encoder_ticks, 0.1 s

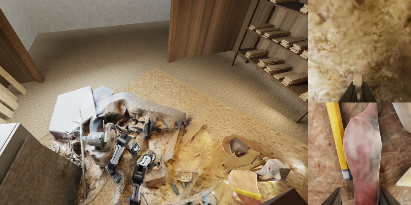R joints 33 116 75 -49 0 4, 304 0 23, 1 0 -100, 48 -88 0, 36. L joints 19 137 49 11 3 19, 317 290 -158, 21 1 -98, -1 -100 -1, 7. Camera -72 -522 1662, 45 53 -72, 76 -65 0
2422,3367,2900,1494,2047,2095,36,2259,3612,2604,2169,2086,2262,7

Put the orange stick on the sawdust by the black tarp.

2419,3374,2882,1510,2047,2085,35,2263,3624,2611,2175,2090,2266,4
